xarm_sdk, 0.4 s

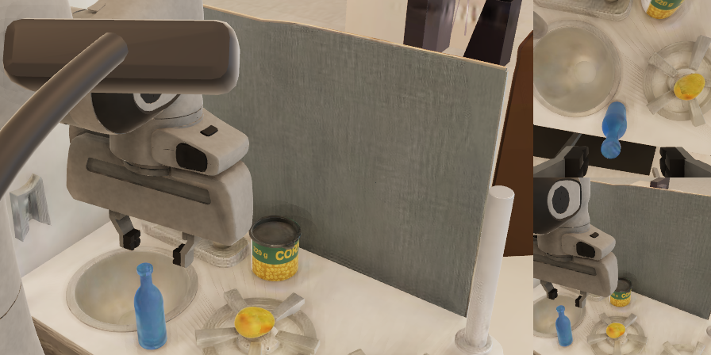R 256 56 131, -14 -2 -99, 17 -99 0, 51. Camera -170 -389 590, 69 49 -53, 58 -81 0
arm.set_servo_cartesian([255.7, 56.4, 130.6, -179.8, 7.9, 9.9])
arm.set_gripper_position(556)

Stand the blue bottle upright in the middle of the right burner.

arm.set_servo_cartesian([249.0, 66.9, 130.5, -179.8, 7.8, 9.8])
